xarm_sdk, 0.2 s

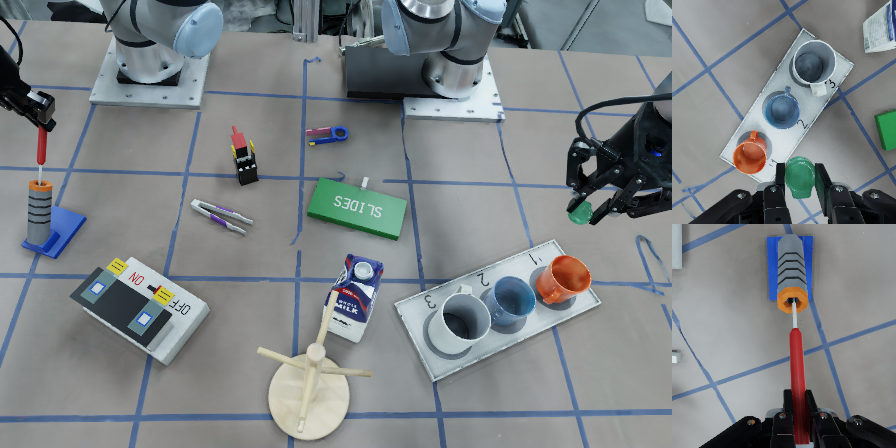R 355 -434 194, -16 7 -98, -35 -94 -1, 13. L 578 375 314, 0 0 -100, -55 -83 0, 27. Camera 881 -1 772, -51 8 -86, 2 100 8
right.set_servo_cartesian([355.2, -433.5, 194.1, -179.3, 10.4, -20.3])
right.set_gripper_position(125)
left.set_servo_cartesian([578.3, 375.0, 313.6, 180.0, -0.1, -33.5])
left.set_gripper_position(264)

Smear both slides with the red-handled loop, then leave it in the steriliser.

right.set_servo_cartesian([366.8, -436.8, 179.0, -179.3, 10.4, -20.2])
right.set_gripper_position(1)
left.set_servo_cartesian([578.4, 374.8, 313.5, 180.0, -0.1, -33.4])
left.set_gripper_position(1)
